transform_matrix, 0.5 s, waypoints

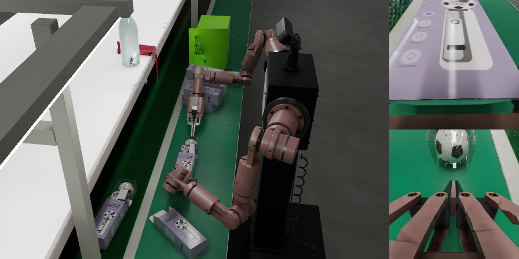R 366 -229 33, 1 70 -71, 100 -1 0, 0. L 364 114 26, 0 -81 -58, -100 0 0, 78. Camera 114 1551 1291, 11 -82 -56, -99 -14 0
right matrix: 0.006 1.000 0.005 0.366 0.709 -0.008 0.705 -0.229 0.705 -0.001 -0.709 0.033; gripper: 0.000
left matrix: 0.001 -1.000 -0.003 0.364 -0.581 0.002 -0.814 0.114 0.814 0.003 -0.581 0.026; gripper: 0.078

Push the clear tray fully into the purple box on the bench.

right matrix: 0.007 1.000 0.006 0.366 0.711 -0.010 0.703 -0.206 0.703 0.000 -0.711 0.034
left matrix: -0.004 -1.000 0.002 0.365 -0.606 0.001 -0.795 0.115 0.795 -0.004 -0.606 0.021; gripper: 0.073
